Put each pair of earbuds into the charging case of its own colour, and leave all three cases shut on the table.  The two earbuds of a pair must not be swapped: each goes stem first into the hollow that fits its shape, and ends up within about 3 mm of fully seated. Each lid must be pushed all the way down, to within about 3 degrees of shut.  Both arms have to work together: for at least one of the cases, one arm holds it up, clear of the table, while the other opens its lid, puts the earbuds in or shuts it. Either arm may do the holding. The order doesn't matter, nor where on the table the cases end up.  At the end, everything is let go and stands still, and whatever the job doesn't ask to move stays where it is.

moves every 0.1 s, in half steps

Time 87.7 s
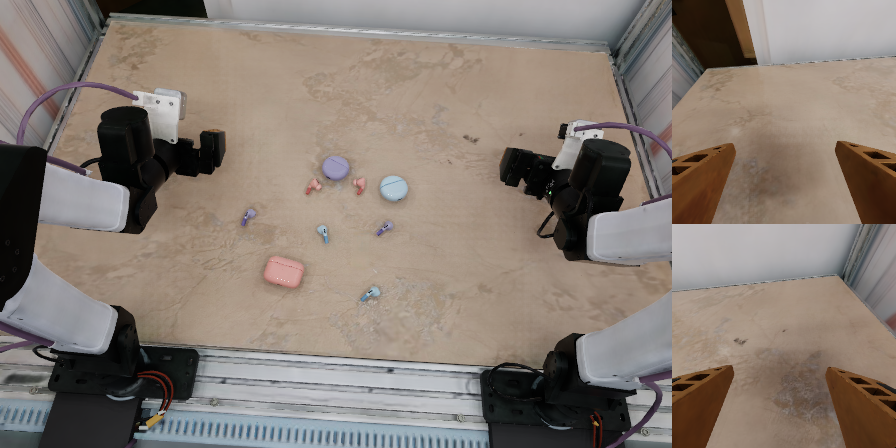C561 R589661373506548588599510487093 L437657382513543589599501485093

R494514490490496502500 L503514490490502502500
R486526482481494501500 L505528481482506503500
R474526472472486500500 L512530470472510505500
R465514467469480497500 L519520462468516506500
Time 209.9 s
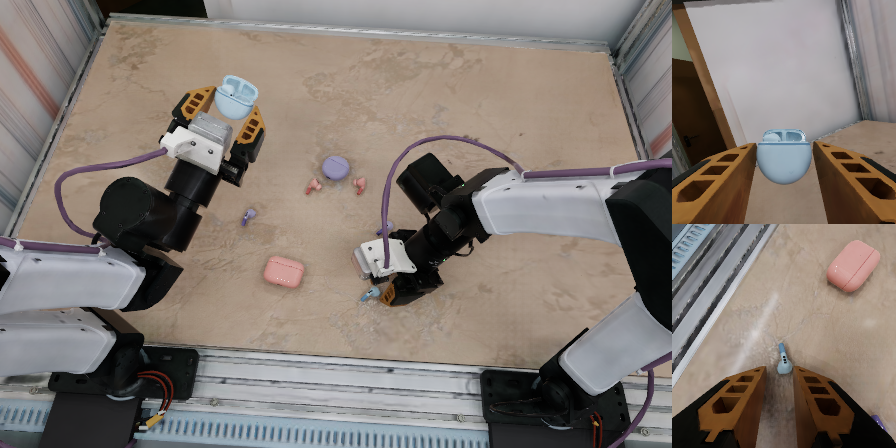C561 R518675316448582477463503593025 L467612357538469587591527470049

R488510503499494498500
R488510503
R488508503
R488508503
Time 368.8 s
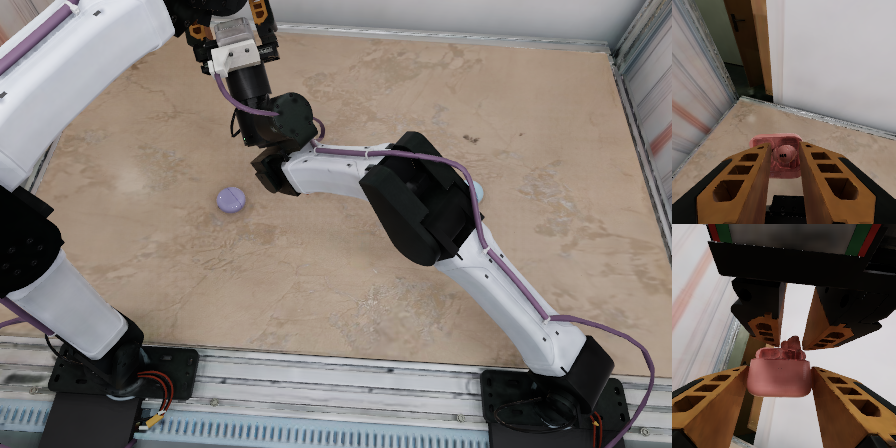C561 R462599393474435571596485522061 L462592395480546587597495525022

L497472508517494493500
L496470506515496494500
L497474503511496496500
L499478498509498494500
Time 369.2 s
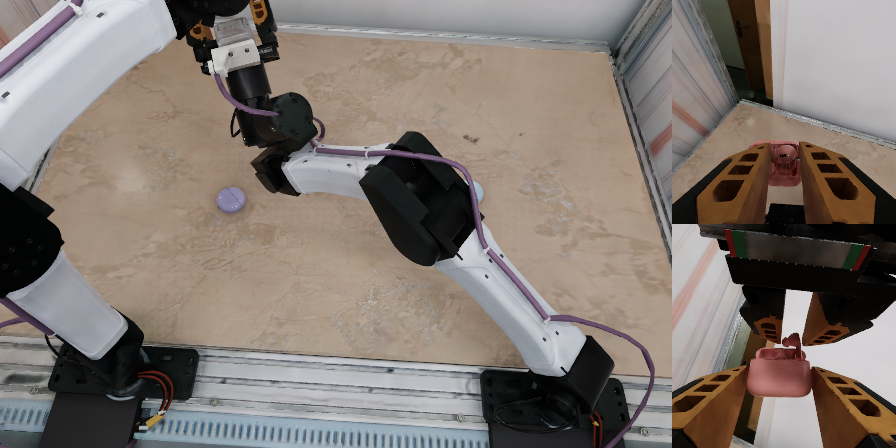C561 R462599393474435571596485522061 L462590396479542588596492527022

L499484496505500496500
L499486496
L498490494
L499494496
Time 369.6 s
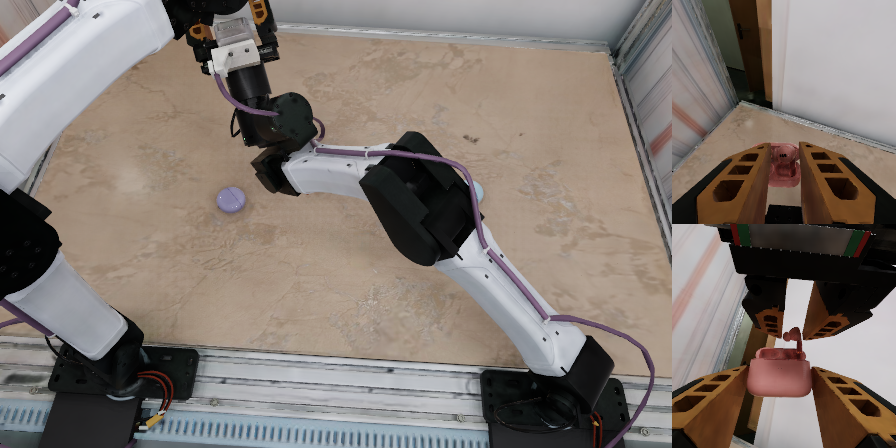C561 R462599393474435571596485522061 L462588396479540589596491527022

hold
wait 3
L499506503499500498500
L498508505499498496500
L498512505
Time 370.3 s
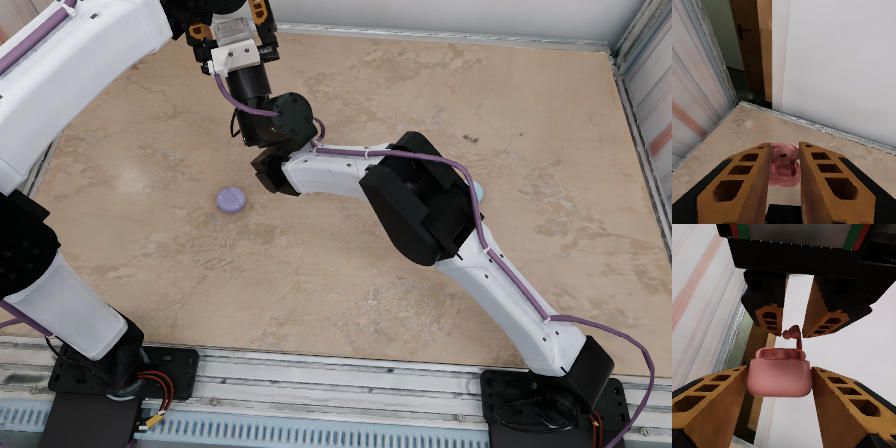C561 R462599393474435571596485522061 L462588395479540589596490527022

L499514507498496494500
L500514506498496494500
L500516506
L502518506
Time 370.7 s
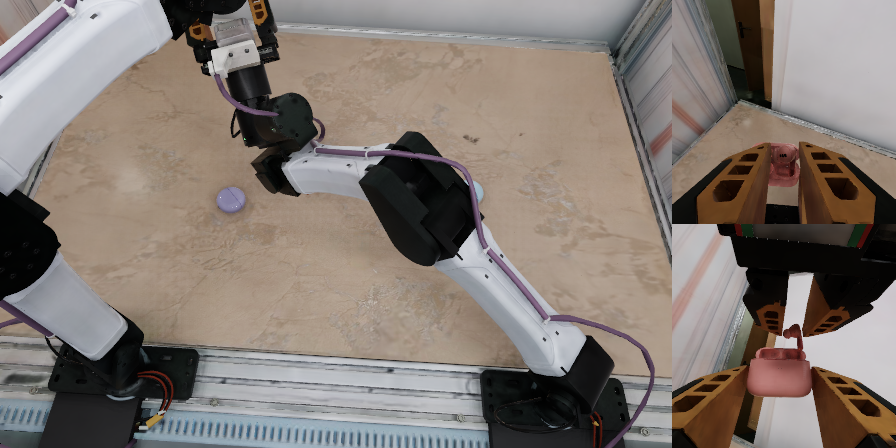C561 R462599393473435571596484522061 L462588395479540589595487528022

L502522506
L504524505494500500500
L504526505494500500500
L506528504494500502500
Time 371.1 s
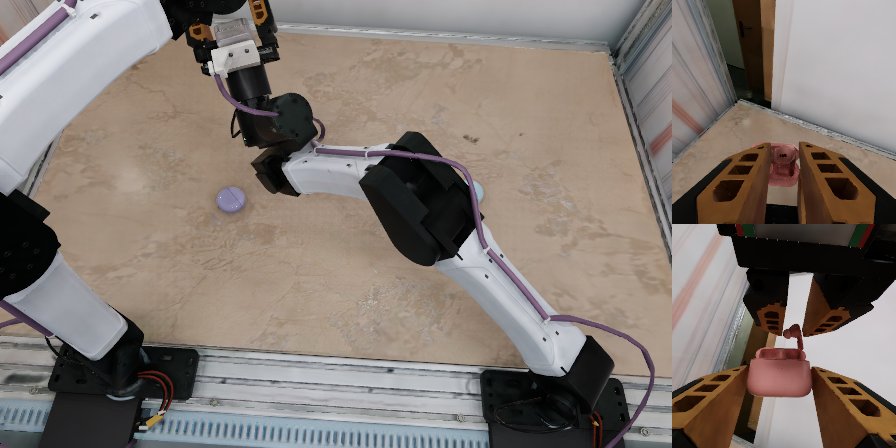C561 R462599393473435571596484522061 L462588395479540589595486529022

L507530501493500503500
L505530502493500503500
L505528502494500502500
L507530501493500503500
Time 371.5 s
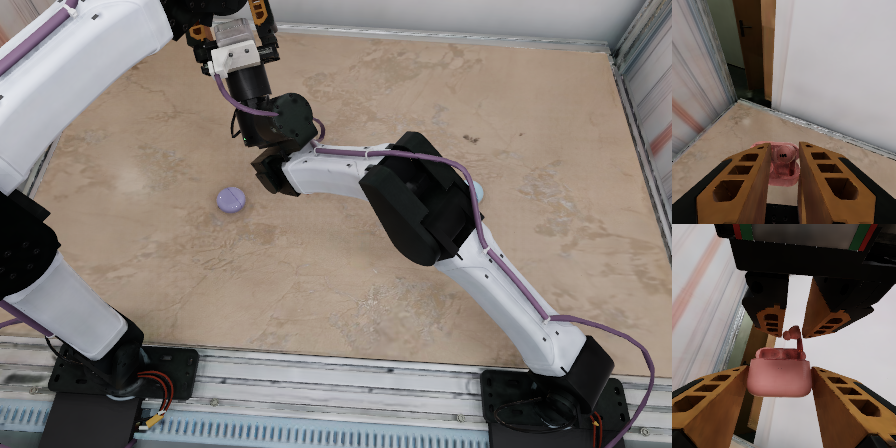C561 R462599393473435571596484522061 L462589395479541589595486529022

L507528501493500503500
L507524501494500502500
L505524502494502502500
L505524502494502502500
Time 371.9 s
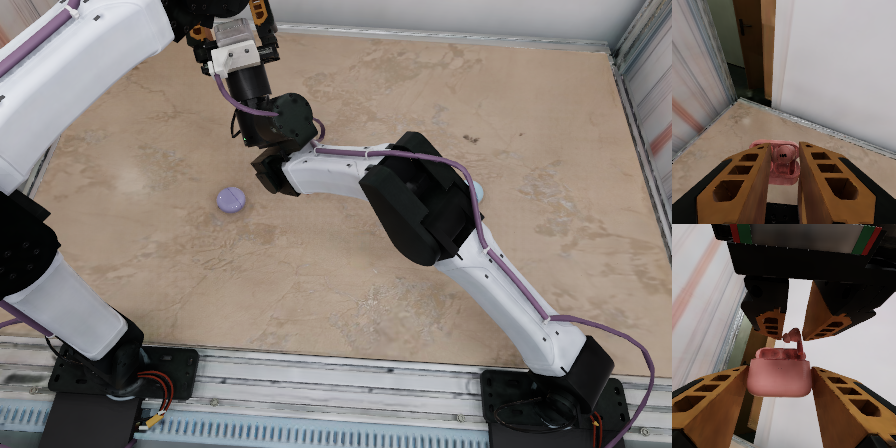C561 R462599393473435571596484522061 L462590395479541589595486529022

L505522502494502502500
L506514504
L506512504
L506512504
L504512505
L506510504
L505510502
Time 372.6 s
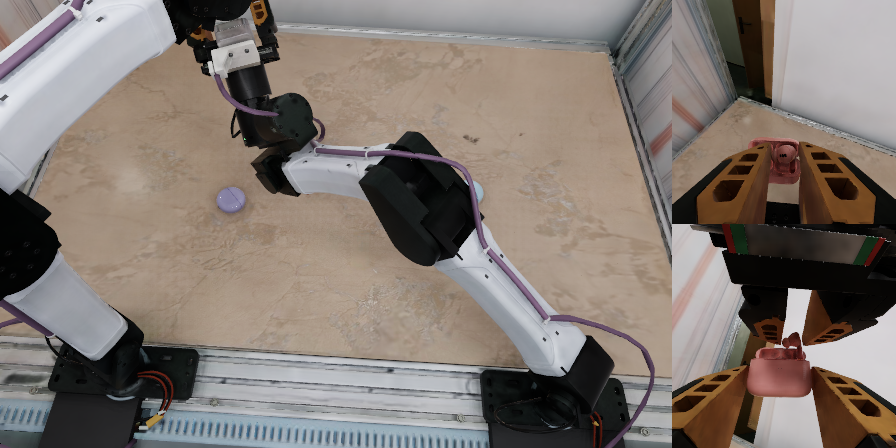C561 R462599393473435571596484522061 L462591395479542588595487529022

L503508503
L503504501
L500502500
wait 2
L496500501
L493498505501498502500
L491500506
L490500506
L490500506501496502500
L491500506
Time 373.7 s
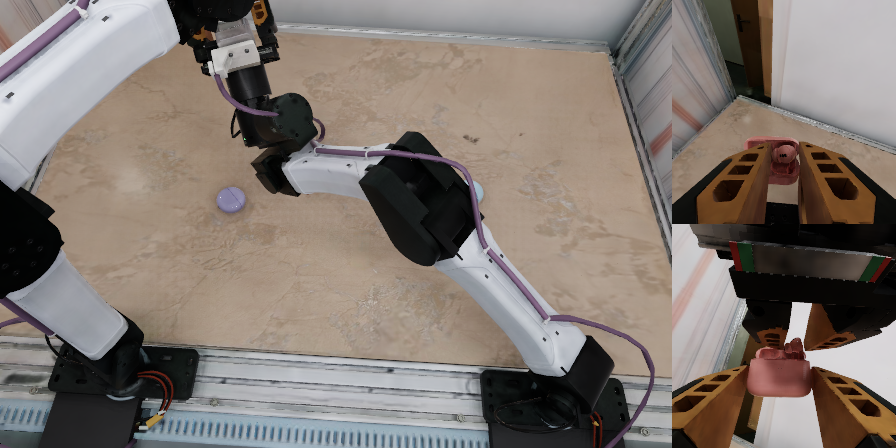C561 R462599393474435571596484522061 L463592396480543588595487528022

L493500505
L494498502
L494498502
L493498503
L491498504
L491498504
L491498504
L493498503
L494498502
L494498502
L494498502
L496498501
L496496501
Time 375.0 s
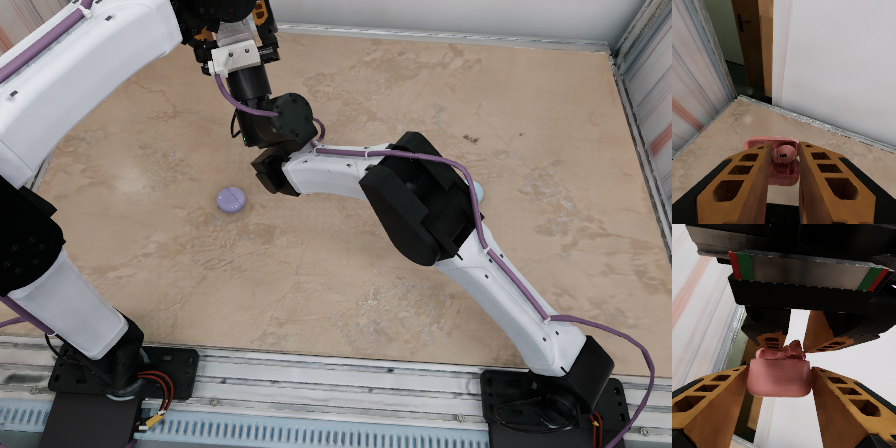C561 R462599393474435571596485521061 L462593396479543588595488529022

L496496501
L498498501
hold
hold
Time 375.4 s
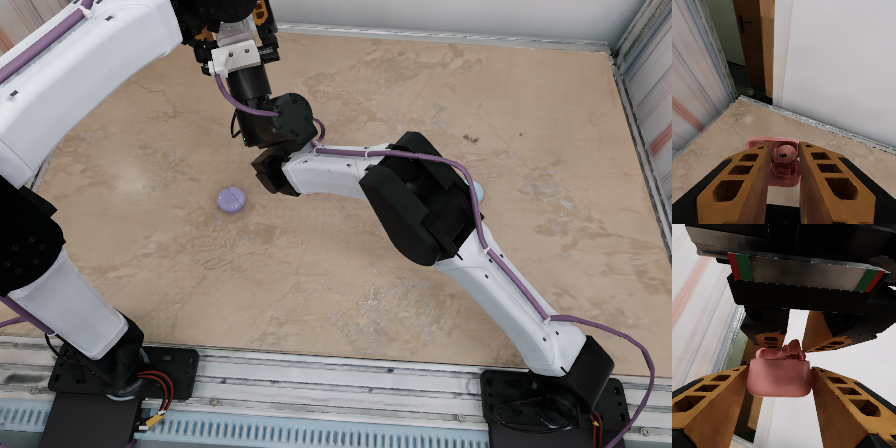C561 R462599393474435571596485521061 L462593396478543588595488529022

L500500500498502501500
L502502499
L504504499
L505506496
L507510495
L507512495496502500500
L508512493
R499496498 L507512491
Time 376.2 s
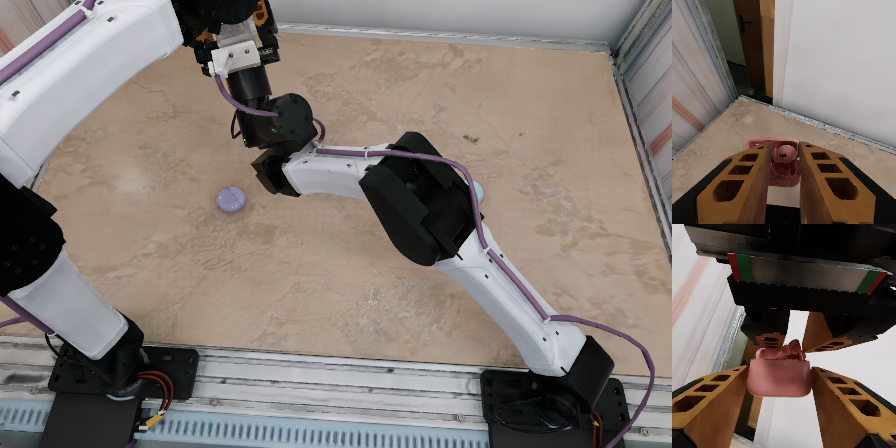C561 R462600393474436572596484521061 L462593396478543588595488530022

R499496498 L507512491
R499496498 L505514491
R499496498 L505514491
R501494497 L505512491
R501494497 L505510491
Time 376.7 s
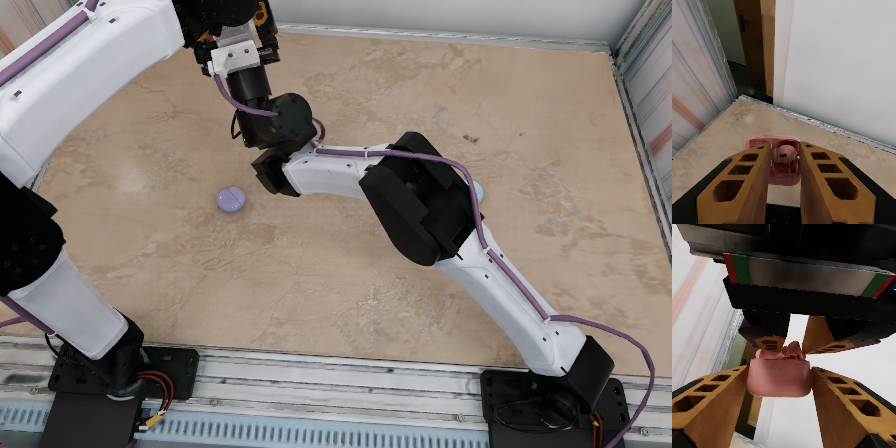C561 R462600393474436572596484521061 L462594396477543587595489530022

R501494497 L507508491
R501494497 L506508489
R501494497 L505508491
R501494497 L503506492
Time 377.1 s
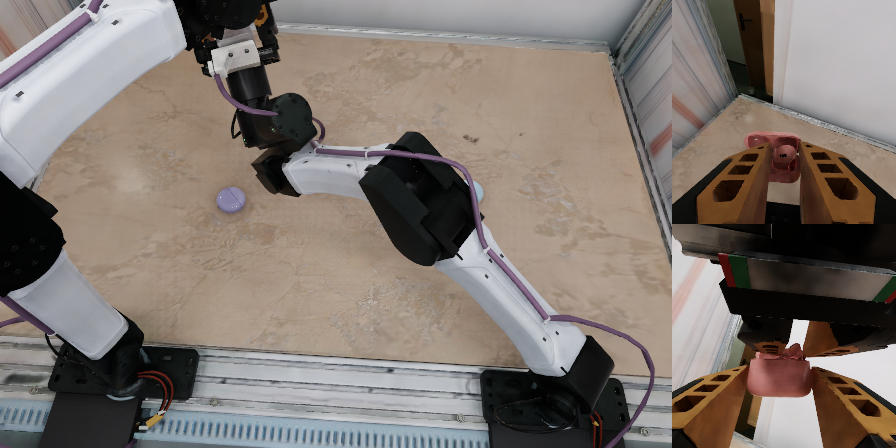C561 R462600393474436572596484521061 L463595396478544587595489530022

R500494496 L501502493
R500494496 L501500493
R500494496 L500500494
R501494497 L500500494
R501494497 L499498496
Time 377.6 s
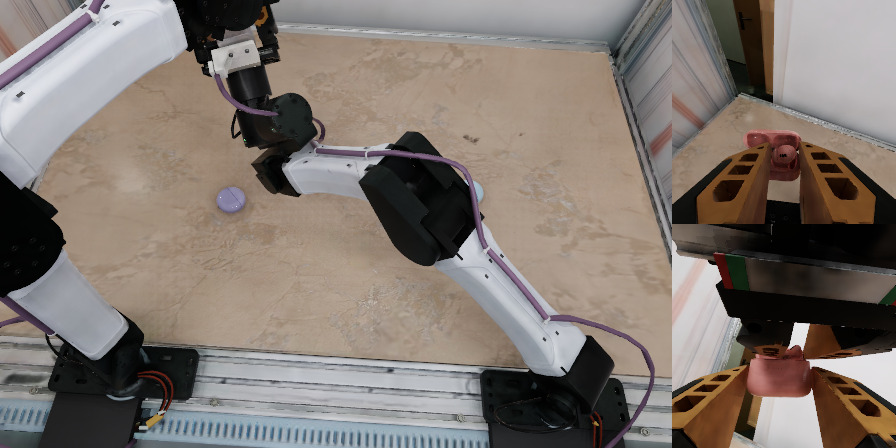C561 R462600393474436572596484521061 L463596395478544587595489530022

R501494497 L499498496
R501494497
R501496497
R502496499
hold
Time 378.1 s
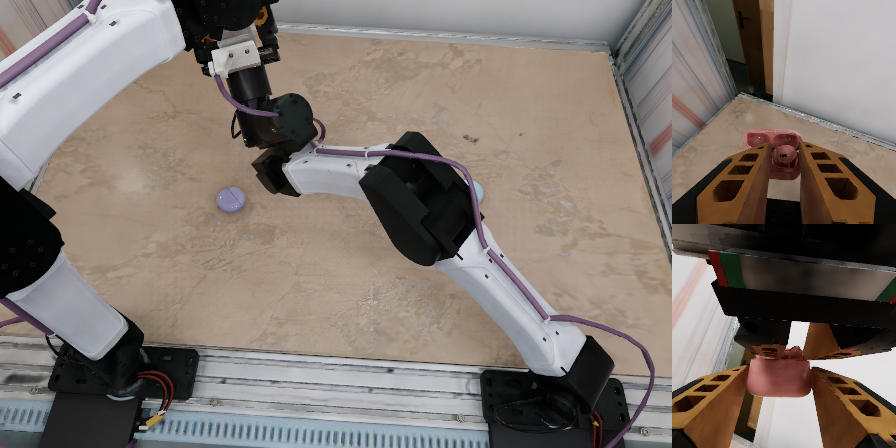C561 R462600393474435571596484522061 L463595395478544587595489529022

hold
hold
hold
L500498500500500500514
L500500500500500500506
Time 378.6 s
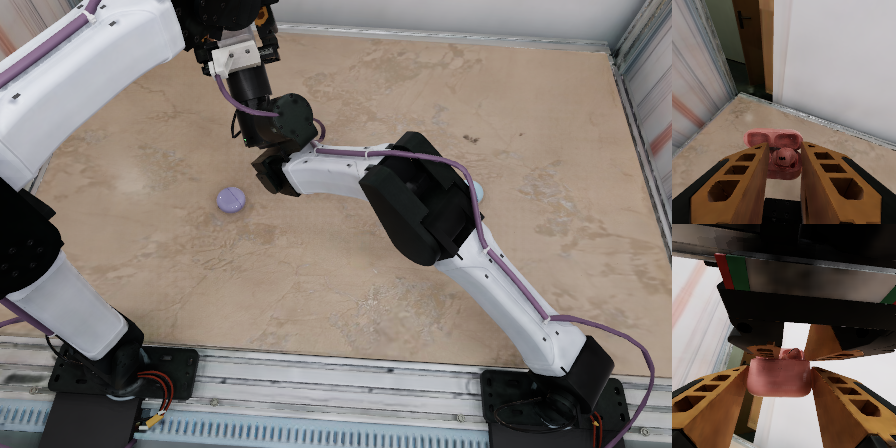C561 R462599393474435571596485521061 L463595395478545587595489529029

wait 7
L500496500
L500490500502502499500
R499502503 L499478496503504501500
R497502503 L496464491503506503500
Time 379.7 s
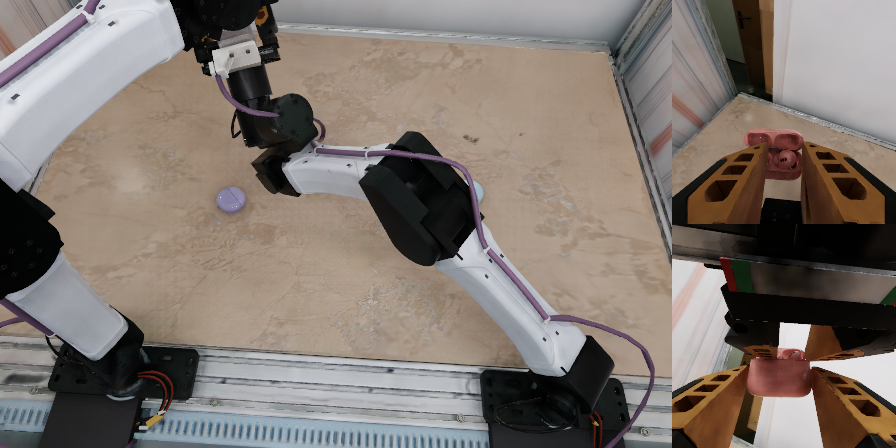C561 R462599393474434571596485522061 L463595395479544587595489529028

R490512502496500500500 L503452480501512504500
R484524502492500497500 L507442469498516505500
R464552495486496493500 L525448460491522504500
R442580489480494488500 L543456457486528503500
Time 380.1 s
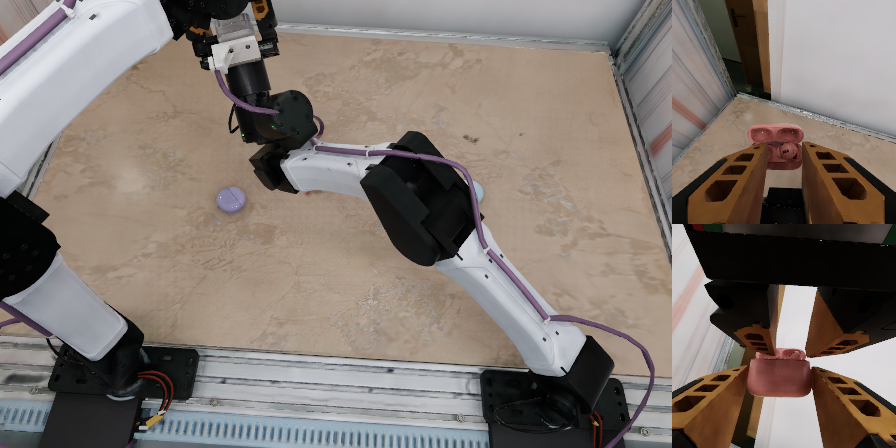C561 R462596392475433570597487522061 L464591391483548586597491523028

R442584491480494487500 L542464464490524502500
R433600488477492486500 L551496471482526503504
R430610491475492482500 L558526479474528506500
R436608496476494484500 L568550486471530507500
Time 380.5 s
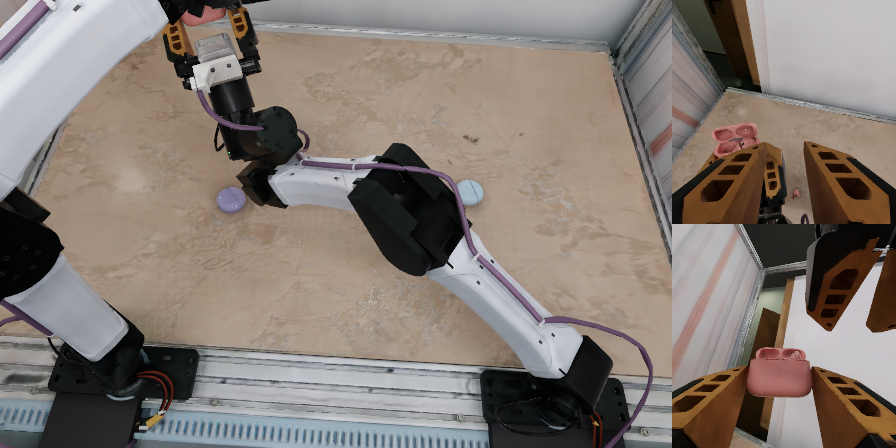C561 R455602387470435570595485527061 L471589386494555583599492512032

R443604497476494484500 L571574493468530511500
R454590499477496486500 L557570497472524511500
R462580502480498487500 L551568499474522510500
R467576503480498488500 L549564500475522508500
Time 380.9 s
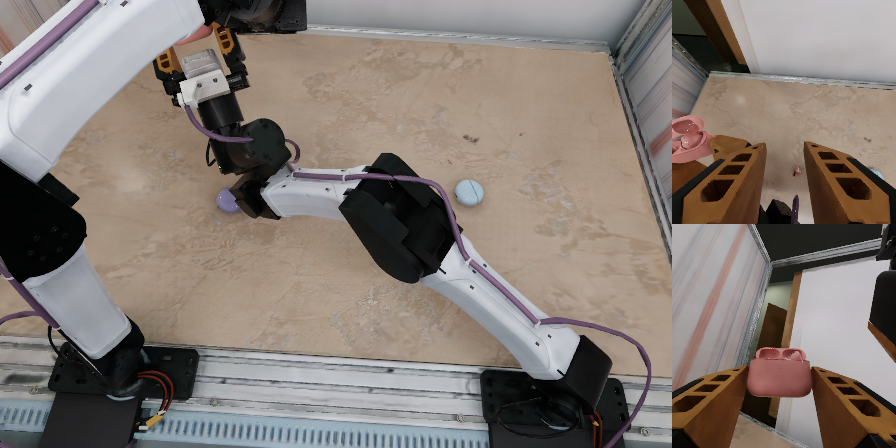C561 R450606385467438572594484530061 L478602385499569572600499503032

R467578503482498488500 L548560500477522507500
R467580503482498488500 L548568500475522508500
R466580501482498488500 L547574499475522508500
R468578502482498488500 L546574497474522506500
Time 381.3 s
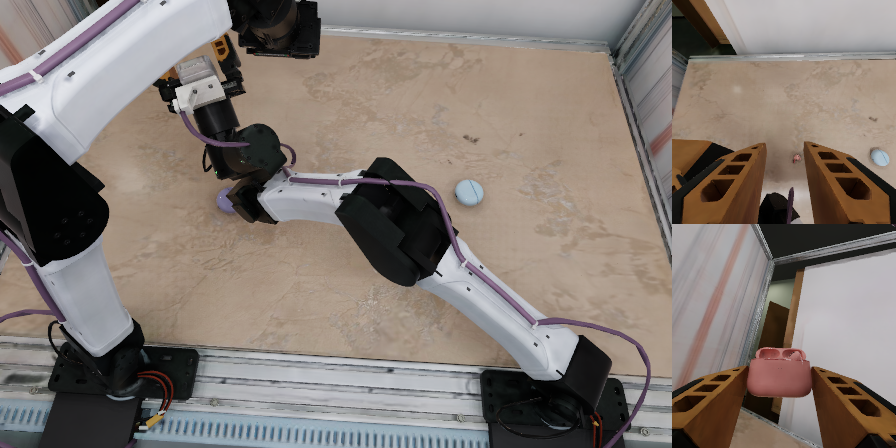C561 R448609384466440572594484531061 L483613384502579562600502495032

R470574501482498488500 L543580496473522507505
R472572500482498488500 L542586492471522507505
R473572502482498488500 L539590491471522507500
R473572502484498487500 L535592486471522507500
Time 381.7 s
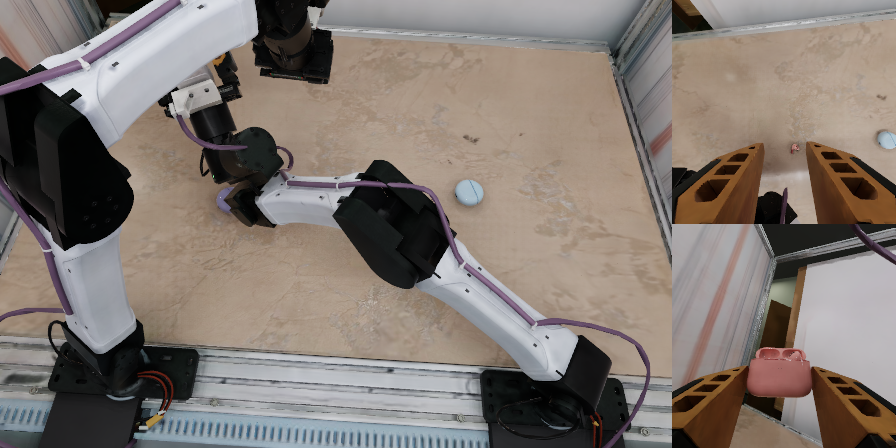C561 R446610383465441573593484532061 L487626383504587549599503486036

R473574502484500487500 L532596483471522507500
R474574504484500487500 L528600478469520508500
R474574504484500487500 L525608475465520510500
R475570501484500487500 L521610472462520509500
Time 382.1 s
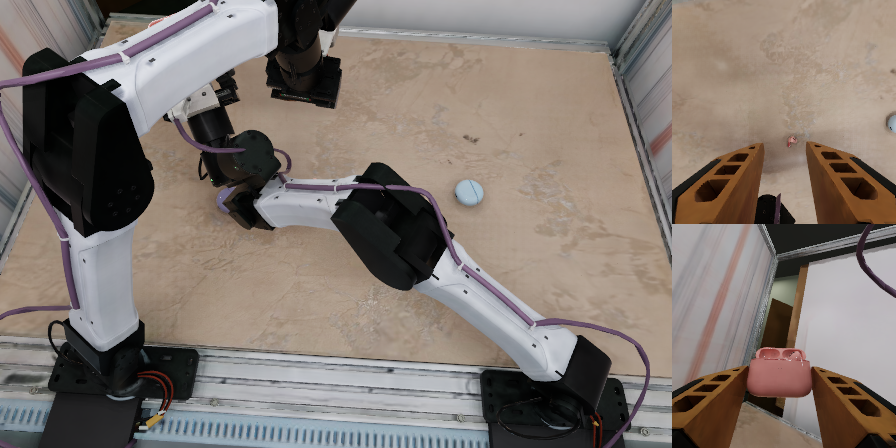C561 R445612383464442573593483532061 L490638380505593536598503479036

R477568503485500489500 L519602471466518507500
R479566502485500489500 L513602467466518507500
R479566502485498489500 L509602464466516507500
R480566504487500488500 L509582473473514507500
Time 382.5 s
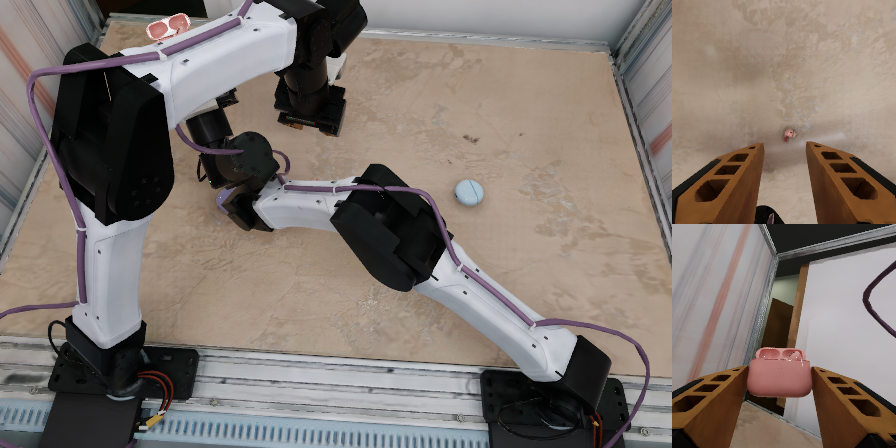C561 R445612382464442573593483533061 L491651376504598522596502473036

R480566504487500488500 L506580472473514507500
R480566504487500488500 L504572473474512506500
R480566504487500488500 L501566471476512505500
R482560503487500490500 L499564470476510505500
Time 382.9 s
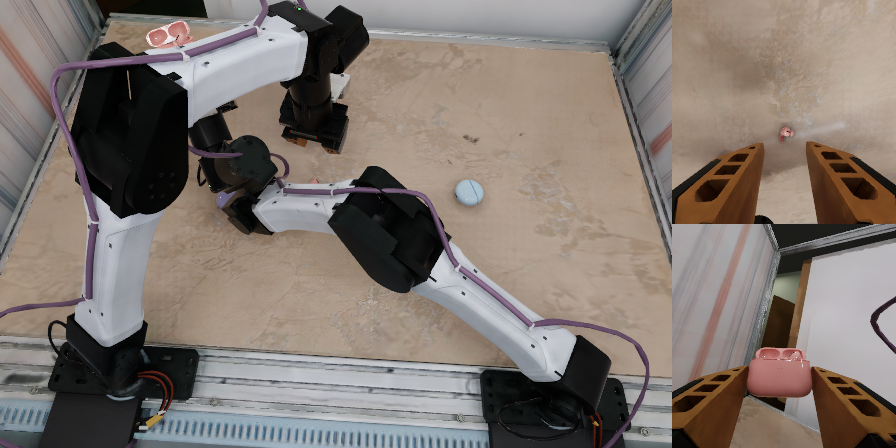C561 R443616382463445575593482533061 L492659374504599513595500470036

R486544503490500491500 L496560474476510505500
R495524504494500496500 L497554475479508506500
R501506504 L496550478481508506500
R503502503 L496544478483508507500
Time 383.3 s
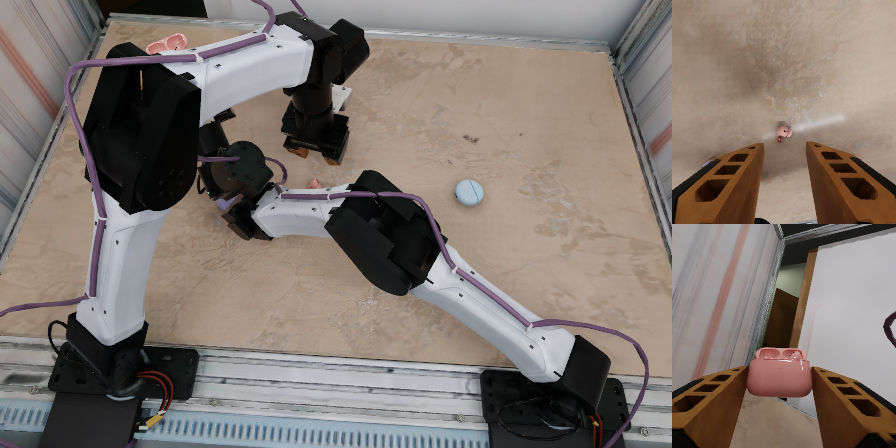C561 R442620383461449577592481534061 L493663372503600507595499468036

L494542479485508506500
L493542477483508507500
L491542478483506507500
L493542481485506506500
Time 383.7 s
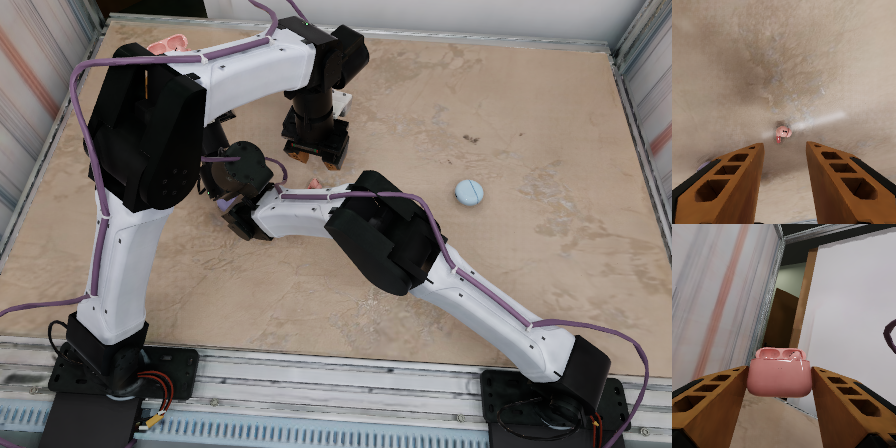C561 R442621383461449577592481534061 L493665371503600504594499467036

L493538481485506506500
L493534481487506505500
L493532483489506504500
L494528485489506504500
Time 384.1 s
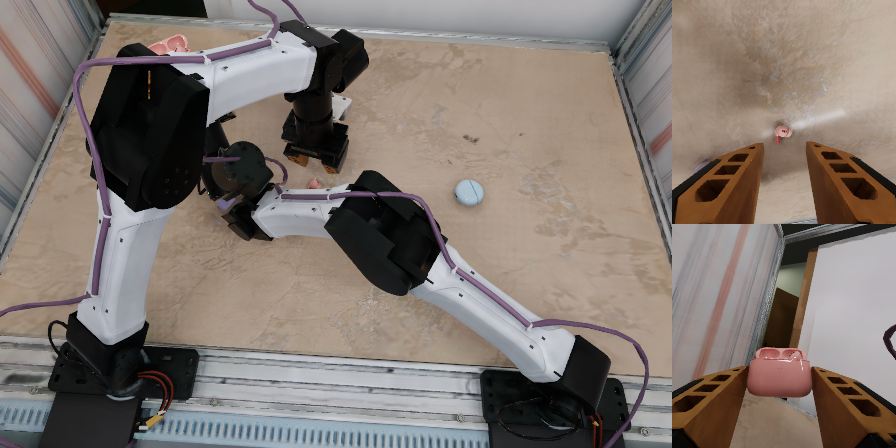C561 R442621383461449577592481534061 L492667370502600502594498466036

L495526487489504504500
L496524489491504504500
L496524489491504506500
L496520491493504505500
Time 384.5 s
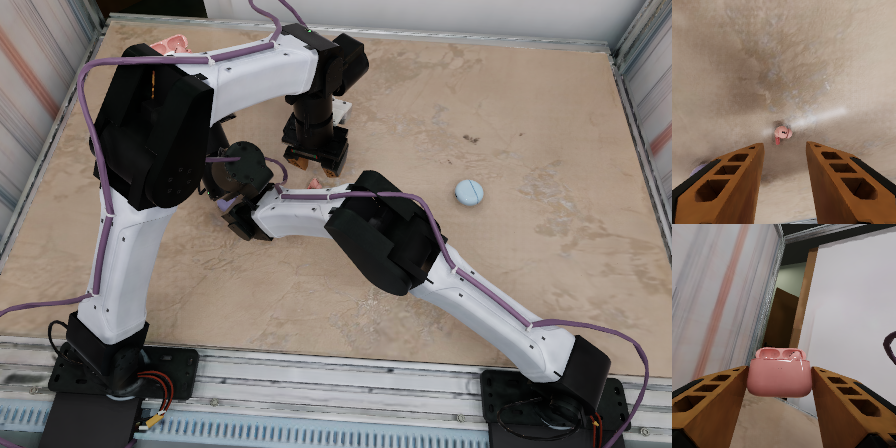C561 R442621383461449577592481534061 L492669369502600500594498465036

L496514491494504502500
L498504494
hold
hold
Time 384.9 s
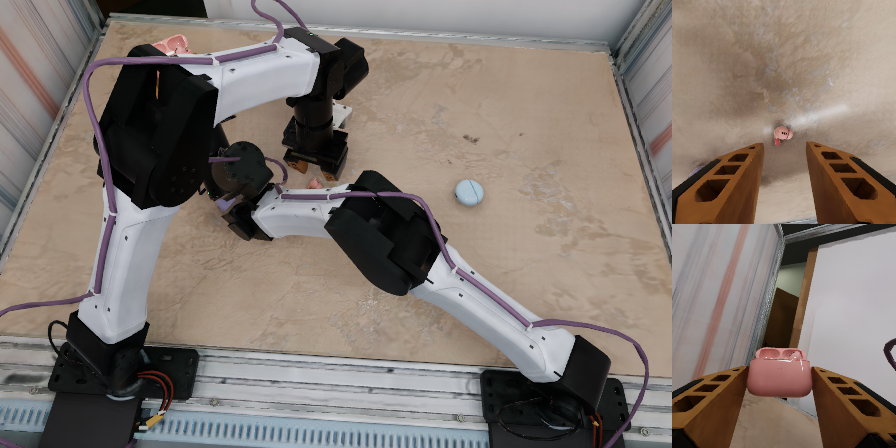C561 R442621383461449577592481534061 L492670369501600498593498464036

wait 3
L499508498499498503500
L499514496497498503500
L499522496495498504500
L497528497494496507500
L497528499494496507500
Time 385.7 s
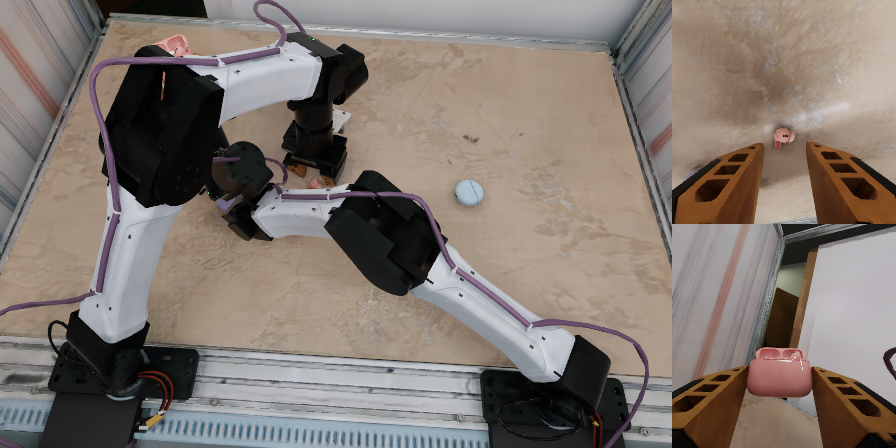C561 R442621383461449577592481534061 L491673368499600495593499464036

L500524500495496504500
L501512504
L505508507
L505508507501498502500
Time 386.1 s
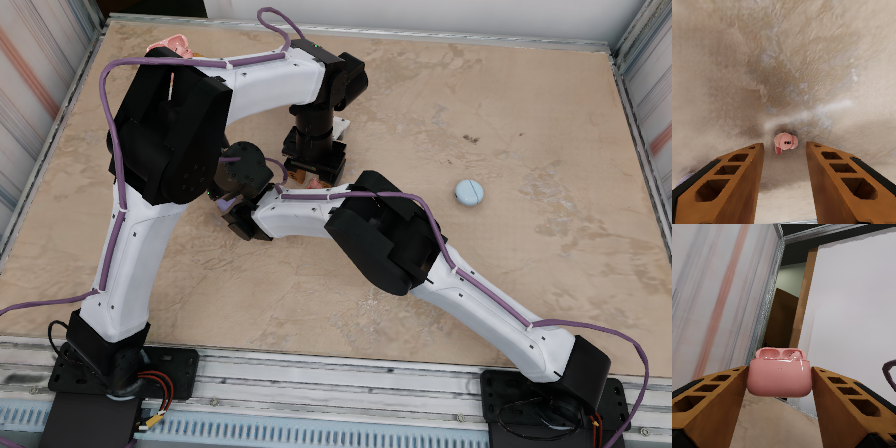C561 R442621383461449577592481534061 L491676367497600493593500464036

L505512507
L504512509
L506508510
L506502510
